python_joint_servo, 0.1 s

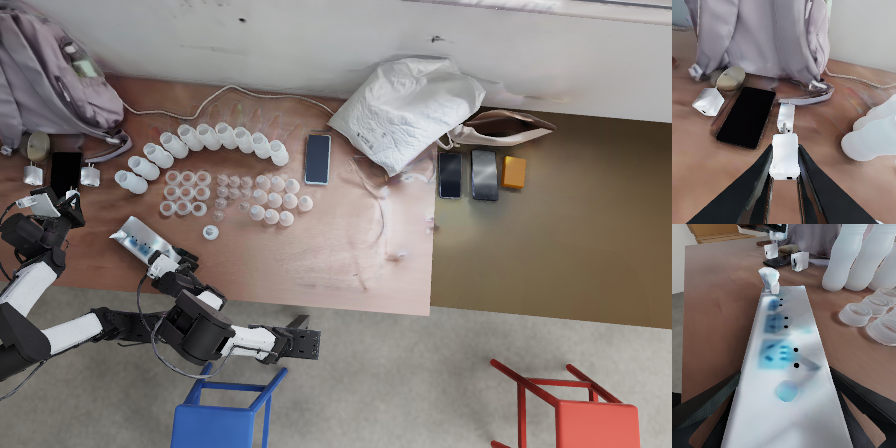R joints 63 112 28 57 4 3, 197 138 23, 45 76 -46, 86 -52 -1, 81. L joints 34 82 29 20 17 6, 340 396 100, 83 19 -52, 27 -96 8, 24. Camera 170 -366 1115, 16 2 -99, 10 -100 0
right.servo_j([1.101, 1.950, 0.481, 0.992, 0.062, 0.045])
right.gripper.move(0.081)
left.servo_j([0.590, 1.428, 0.503, 0.349, 0.305, 0.100])
left.gripper.move(0.024)

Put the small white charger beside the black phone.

right.servo_j([1.102, 1.981, 0.455, 0.963, 0.072, 0.045])
right.gripper.move(0.059)
left.servo_j([0.670, 1.651, 0.442, 0.706, 0.458, 0.210])
left.gripper.move(0.000)
